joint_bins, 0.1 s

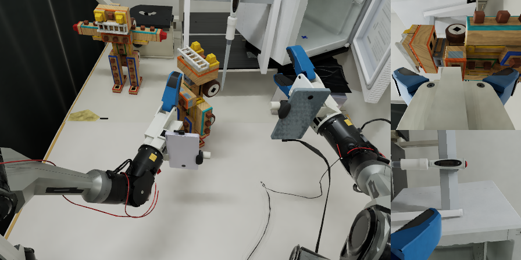R joints -30 68 -32 -57 -64 97, 413 -266 329, 93 37 9, -7 -7 100, 73. L joints -58 100 -40 -39 -62 -109, 405 -17 223, 91 -42 4, 3 -2 -100, 29. Camera -136 -16 705, 66 -5 -75, -3 -100 5

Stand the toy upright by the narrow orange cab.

128 128 128 128 128 128 131 128 128 128 128 128 128 0
